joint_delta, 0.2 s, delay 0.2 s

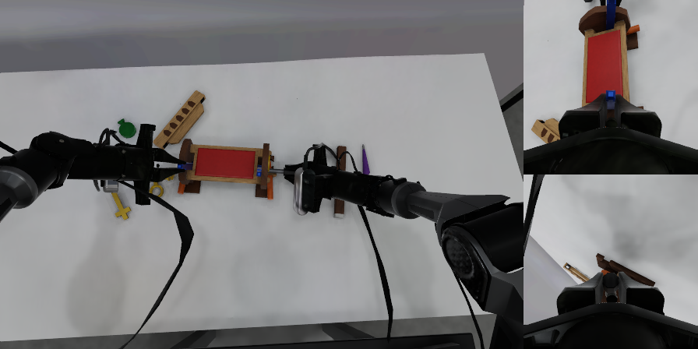R joints 11 136 -61 -59 -38 -16, 419 -54 48, 43 66 -62, -86 9 -50, 18. L joints 1 117 -70 -53 49 -38, 406 179 144, 20 -63 -75, -93 11 -34, 9. Camera 177 18 774, 31 -1 -95, -3 -100 0

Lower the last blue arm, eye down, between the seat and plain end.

R517504487504508512485 L499500500502503499491
